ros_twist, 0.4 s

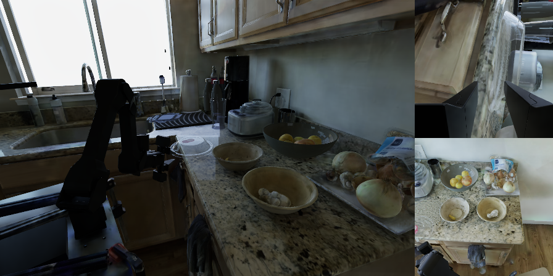R 345 262 13, 89 37 -28, 26 12 96, 27. Camera 30 -482 397, 52 78 -36, 82 -57 -3

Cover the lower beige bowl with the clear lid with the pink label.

twist: {linear: {x: 0.028, y: 0.014, z: -0.006}, angular: {x: 0.01, y: -0.04, z: 0.00}}
gripper: {position: 0.028}
